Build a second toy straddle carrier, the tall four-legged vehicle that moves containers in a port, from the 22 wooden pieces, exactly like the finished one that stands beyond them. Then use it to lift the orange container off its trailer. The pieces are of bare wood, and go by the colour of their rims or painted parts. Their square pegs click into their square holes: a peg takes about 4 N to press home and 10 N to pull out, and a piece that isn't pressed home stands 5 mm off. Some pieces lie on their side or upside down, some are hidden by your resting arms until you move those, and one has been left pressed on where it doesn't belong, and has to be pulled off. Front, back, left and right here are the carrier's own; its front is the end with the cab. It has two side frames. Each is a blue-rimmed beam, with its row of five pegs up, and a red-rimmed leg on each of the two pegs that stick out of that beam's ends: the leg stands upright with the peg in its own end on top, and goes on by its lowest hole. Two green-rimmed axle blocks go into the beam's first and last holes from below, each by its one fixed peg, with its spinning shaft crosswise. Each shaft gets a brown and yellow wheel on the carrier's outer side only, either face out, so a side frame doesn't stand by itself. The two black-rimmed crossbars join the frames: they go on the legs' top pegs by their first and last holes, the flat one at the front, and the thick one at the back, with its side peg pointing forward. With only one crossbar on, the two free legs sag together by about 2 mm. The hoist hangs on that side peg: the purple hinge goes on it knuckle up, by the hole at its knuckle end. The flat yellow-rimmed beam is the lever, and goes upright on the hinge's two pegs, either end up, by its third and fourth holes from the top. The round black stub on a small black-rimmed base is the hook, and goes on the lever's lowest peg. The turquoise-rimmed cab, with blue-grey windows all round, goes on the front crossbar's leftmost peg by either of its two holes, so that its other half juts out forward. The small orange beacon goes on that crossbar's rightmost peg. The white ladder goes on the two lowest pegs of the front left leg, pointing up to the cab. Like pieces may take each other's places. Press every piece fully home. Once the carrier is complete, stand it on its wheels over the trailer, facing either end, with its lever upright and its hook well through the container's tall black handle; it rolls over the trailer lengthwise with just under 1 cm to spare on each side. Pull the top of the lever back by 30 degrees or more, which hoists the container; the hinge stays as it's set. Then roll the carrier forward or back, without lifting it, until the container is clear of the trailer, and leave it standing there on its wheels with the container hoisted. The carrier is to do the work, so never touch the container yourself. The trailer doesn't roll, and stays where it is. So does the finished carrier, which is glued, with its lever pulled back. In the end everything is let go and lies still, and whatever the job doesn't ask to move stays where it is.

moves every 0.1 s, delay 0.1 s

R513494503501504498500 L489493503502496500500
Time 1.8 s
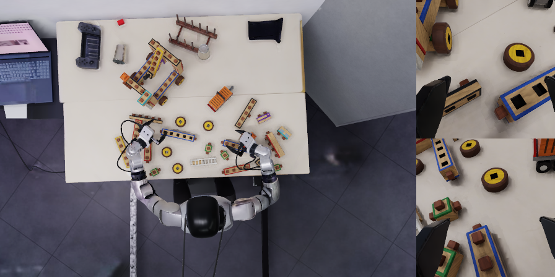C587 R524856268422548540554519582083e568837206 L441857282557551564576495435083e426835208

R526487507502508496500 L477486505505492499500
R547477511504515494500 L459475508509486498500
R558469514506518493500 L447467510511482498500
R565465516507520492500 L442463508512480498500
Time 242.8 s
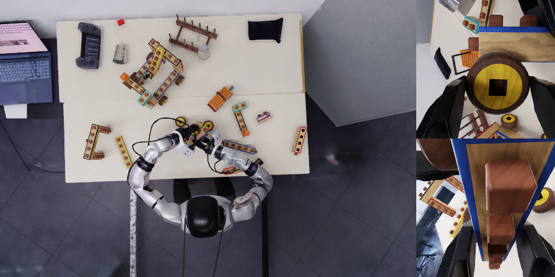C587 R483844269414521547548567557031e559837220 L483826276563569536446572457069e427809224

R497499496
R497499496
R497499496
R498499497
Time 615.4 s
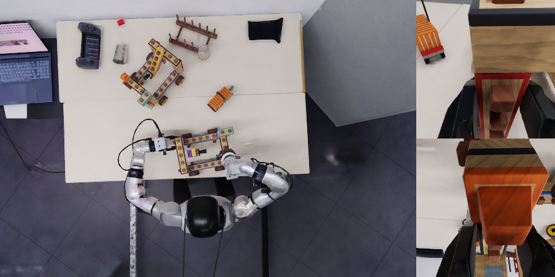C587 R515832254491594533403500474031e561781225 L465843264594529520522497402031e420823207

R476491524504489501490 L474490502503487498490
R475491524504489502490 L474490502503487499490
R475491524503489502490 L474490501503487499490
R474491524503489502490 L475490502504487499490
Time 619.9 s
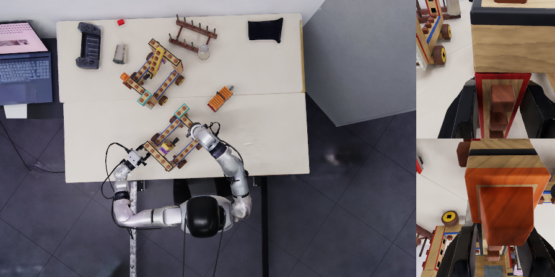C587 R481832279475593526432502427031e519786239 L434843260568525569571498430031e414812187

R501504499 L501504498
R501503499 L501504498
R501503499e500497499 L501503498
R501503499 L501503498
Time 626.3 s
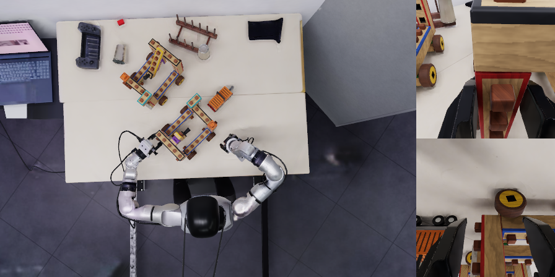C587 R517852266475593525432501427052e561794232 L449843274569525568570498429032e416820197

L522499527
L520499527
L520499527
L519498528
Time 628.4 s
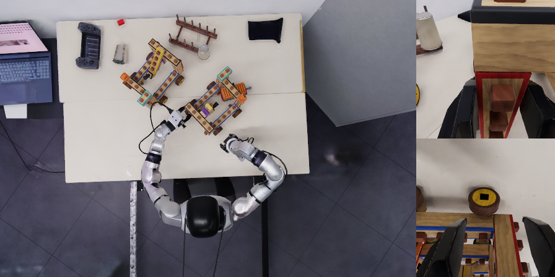C587 R517852266475593525432501427052e561794232 L479843302571524566569498427032e436827226

L496497504
L497497503
L497498503
L497498503
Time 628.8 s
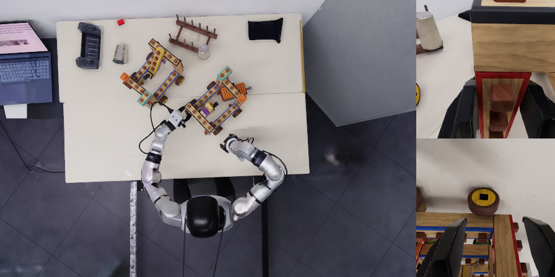C587 R517852266475593525432501427052e561794232 L479843303570525567569498428032e436827226

L496498503
L496498502
L496498503
L496498502
L497498502
L497498502
L498498501
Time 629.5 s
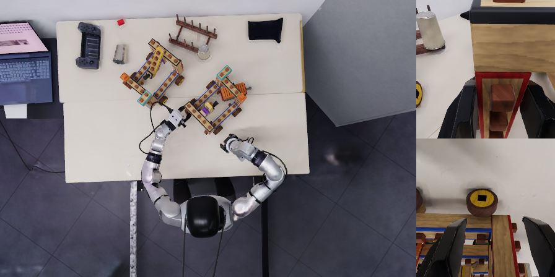C587 R517852266475593525432501427052e561794232 L478843303569525568570499429032e436827226

L499498500
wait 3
L504499504
L508499508
L513499514
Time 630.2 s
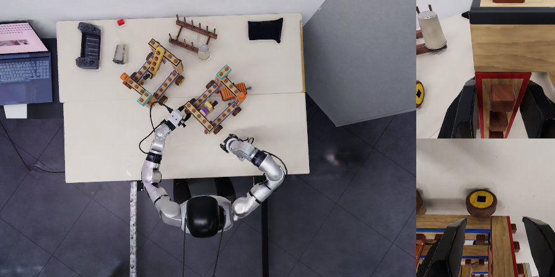C587 R517852266475593525432501427052e561794232 L478843304569525568571499429032e438826227

L518499517501500499490
L520499517
L518499516
L514499512
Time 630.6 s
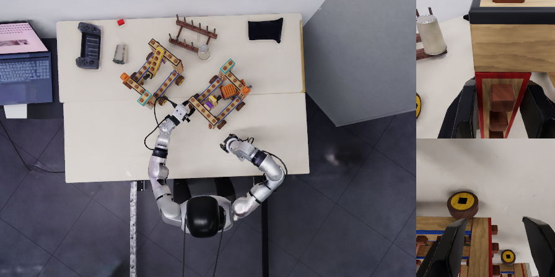C587 R517852266475593525432501427052e561794232 L484843311568525569572498430032e447824232

L510500508
L507499503
L505500501
L505499499
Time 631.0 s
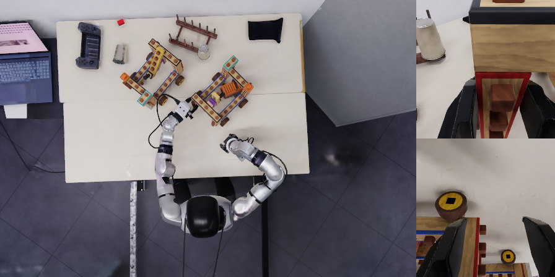C587 R517852266475593525432501427052e561794232 L486843313568525569572498430031e452822234

L505499499
L506498499
L504499499
L504500499
L504500499
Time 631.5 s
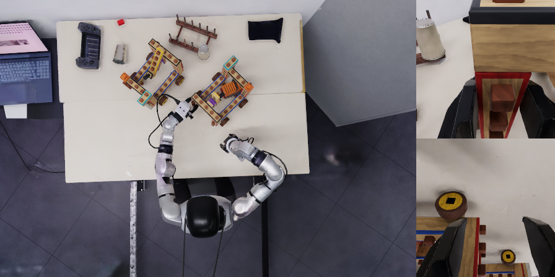C587 R517852266475593525432501427052e561794232 L486843313568525569572499430031e452822234

L503499500
L503500499
L502500499
L502499499
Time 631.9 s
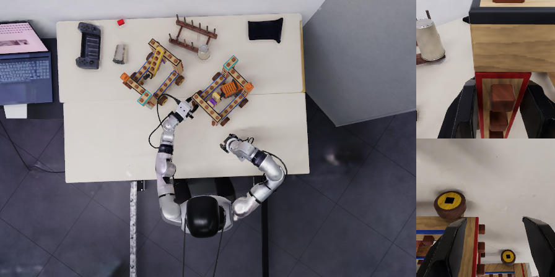C587 R517852266475593525432501427052e561794232 L486843313568525569572499430031e452822234

hold
hold
R493490504500503507460
R485480508501505515460
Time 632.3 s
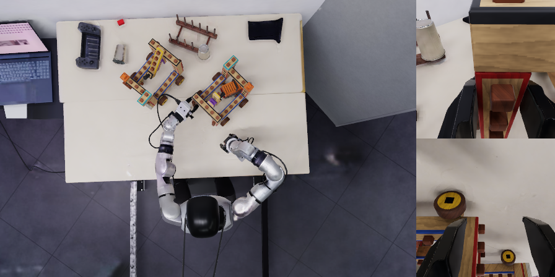C587 R517851266474593525432501427039e562793231 L486843313568525569572499430031e452822234

R473464514502508527462
R465453518503510535481
R464446522502511539500
R466442523501512540500
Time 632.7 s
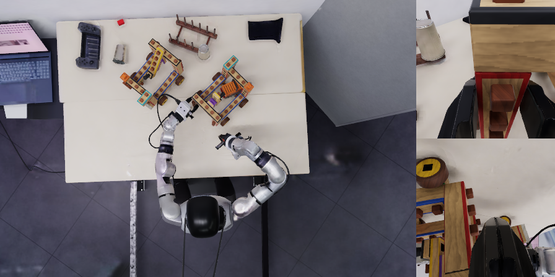C587 R507838271446578531429477434000e564793229 L486843313568525569572499430031e452822234

R472439525499514540500
R477437525498515540500
R485435527496515540500
R491434527494516539500
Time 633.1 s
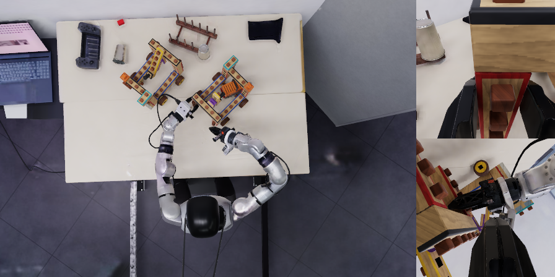C587 R498816280421544542439440449000e565794229 L486843313568525569572499430031e452822234

R498437528492516539500
R501441528490516538500
R509447530487516537500
R514451531486516537500
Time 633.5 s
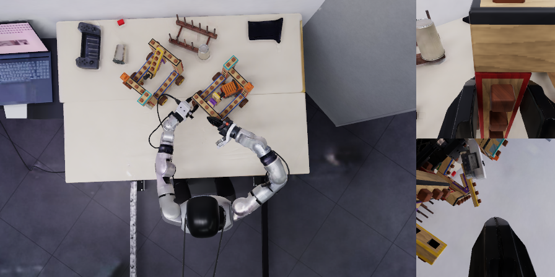C587 R498798290417515554463412468000e564796230 L486843313568525569571499430031e452822234

R521459531484517536500e498510504
R525464531482516535500e498510504
R528470530480515535500
R528474529480515534500
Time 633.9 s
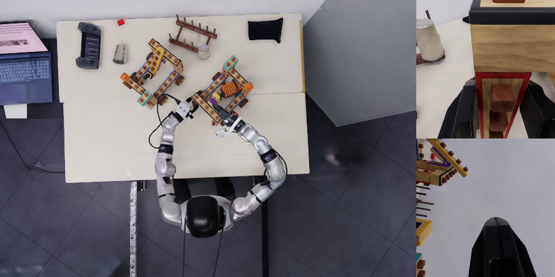C587 R506789301427498568498400494000e563799231 L486843313568525569571499430031e452822234

R528487528478514533500
R527494527476513532500
R526504525474511531500
R525509523474510531500
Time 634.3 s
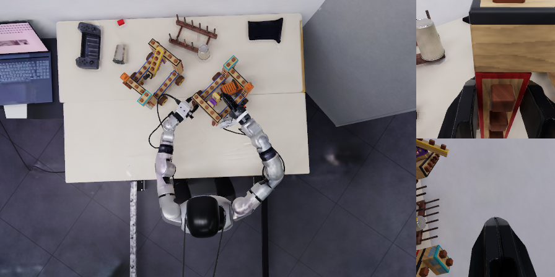C587 R514789311441496580535409521000e562802233 L486843313568525569571499430031e452822234

R520516519473509530500
R515520516472508529500
R508525511471506529500
R503529508470504528500
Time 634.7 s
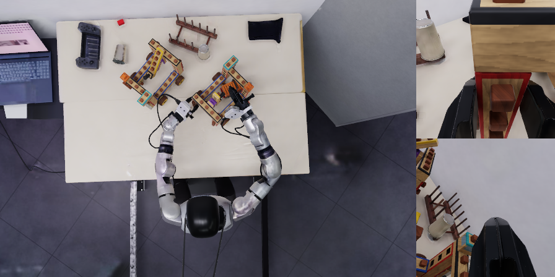C587 R519797316448505586562433541000e560804235 L486843313568525569571499430031e452822234

R496533503470503528500
R490535500470502528500
R488534498473501525500
R489529499476501523500
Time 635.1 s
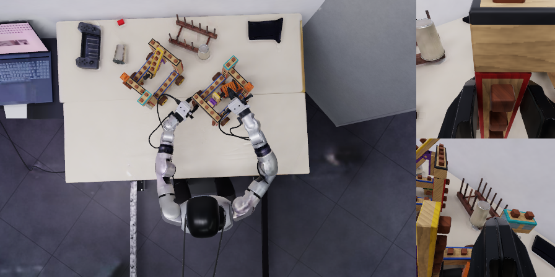C587 R516812317447521582578474557000e557808236 L486843313568525569571499430032e452822234

R493519499482501517500
R494512499487501513500
R497504499494500507500
R498499500498500504500
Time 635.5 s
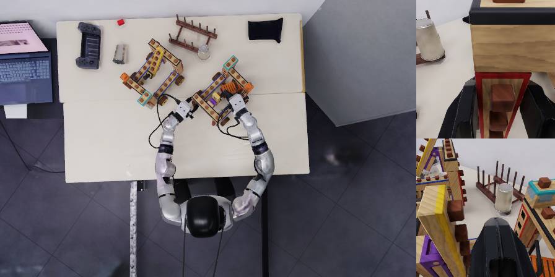C587 R514819317445527579581498558000e555810238 L486843313568525569571499430032e452822234

R499495500
R498495500
R498494499
R498494499
R498495499
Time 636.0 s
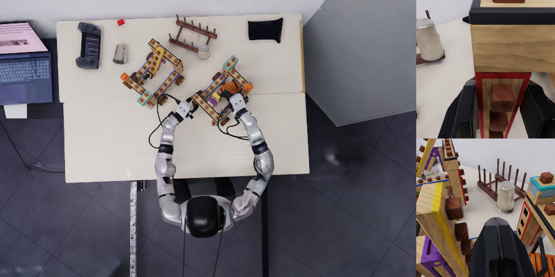C587 R514819317444527579582500558000e555810238 L486843313568525569571499430032e452822234

R499496500
R500496500
R500497500
hold
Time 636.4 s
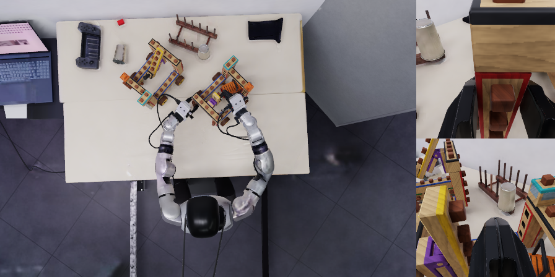C587 R514818317444527579581500558000e555810238 L486843313568525569571499430032e452822234

hold
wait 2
R494504501
R489509503
R489506501
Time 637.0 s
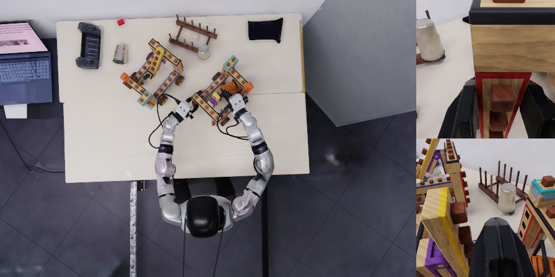C587 R512818317444525579581500558000e555810238 L486843313568525569571499430032e452822234

R494502499
R496499497
R496498496
R496496496
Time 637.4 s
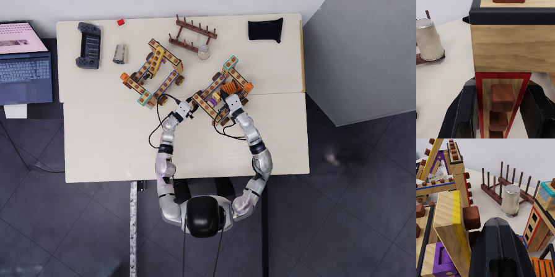C587 R510818316445526579582499558000e554811238 L486843313568525569571499430032e452822234

R496495496
R493494493 L499500498
R490494491 L497500497
R487494489 L496500496
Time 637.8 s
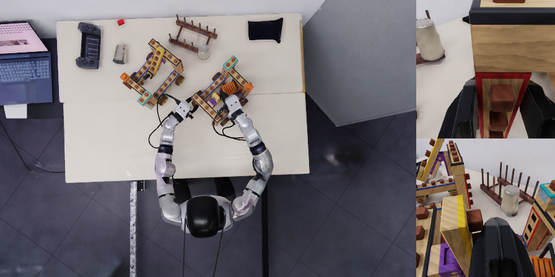C587 R509816315445526580582499557000e554810238 L486843312568525569571499430032e451823234

R486496488 L496500495
R486497487 L496500495
R486498487 L497500495
R487498489 L498500498
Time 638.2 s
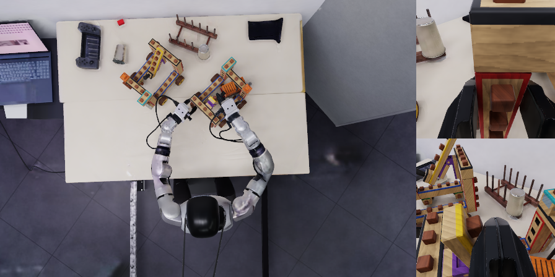C587 R505814311445526580582498557000e555810238 L484843311568525569571499430032e447824233

R489499490
R490500491
R489500491
R491501492
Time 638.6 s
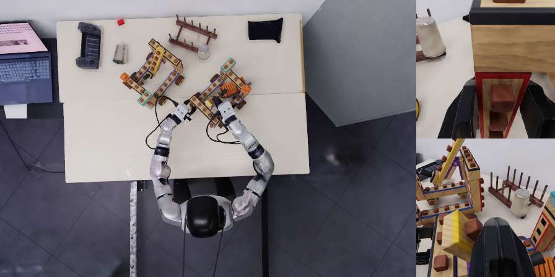C587 R503812309446526580582498557000e555810238 L484843310568525569571499430032e446824232

R491502492
R490502492
R490503492
R491503493
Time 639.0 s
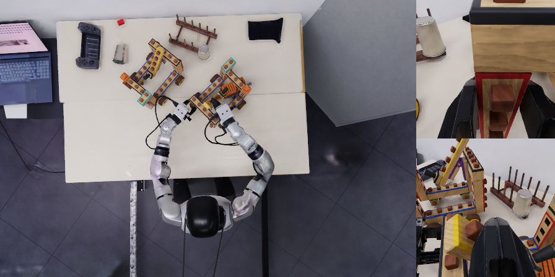C587 R501812306446526580583498556000e555811238 L484843310568525569571499430032e446824232

R493504495
R495503497
R495503498
R496504498
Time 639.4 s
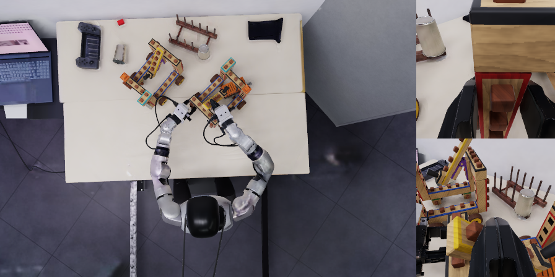C587 R500812306446526580582498556000e555811238 L484843310568525569571499430032e447824232

R496504498
R497503498
R498502499
R499502499
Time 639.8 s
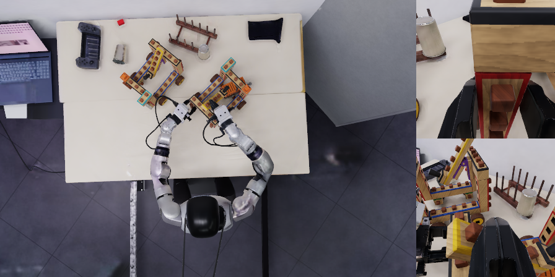C587 R499812305445526579582499557000e555811238 L484843310568525569571499430032e447824232

hold
hold
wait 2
R503498498
R506496496
